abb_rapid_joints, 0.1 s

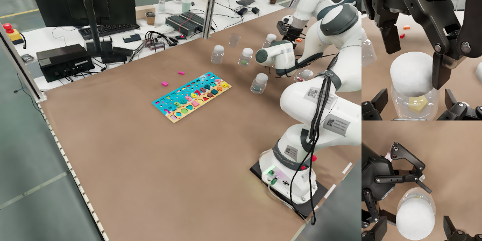R joints 17 23 23 -119 -14 140 0, 448 -150 100, 0 0 -100, 75 -66 0, 87. L joints -76 57 31 -95 -134 126 135, 445 -141 49, 5 -90 -43, -100 -5 0, 88. Camera -45 1146 775, 48 -46 -75, -62 -78 8
T_ROB_R: MoveAbsJ [17.1,22.8,23.3,-119.1,-13.6,140.2,0.4], vmax, fine, tool0;
T_ROB_R: g_MoveTo 87.5;
T_ROB_L: MoveAbsJ [-76.0,56.7,31.2,-95.0,-133.7,126.3,134.5], vmax, fine, tool0;
T_ROB_L: g_MoveTo 87.7;

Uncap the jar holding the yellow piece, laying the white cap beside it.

T_ROB_R: MoveAbsJ [17.4,23.8,22.9,-119.2,-14.2,141.4,0.8], vmax, fine, tool0;
T_ROB_R: g_MoveTo 87.8;
T_ROB_L: MoveAbsJ [-75.8,58.2,30.9,-92.9,-134.4,127.1,134.2], vmax, fine, tool0;
T_ROB_L: g_MoveTo 87.8;
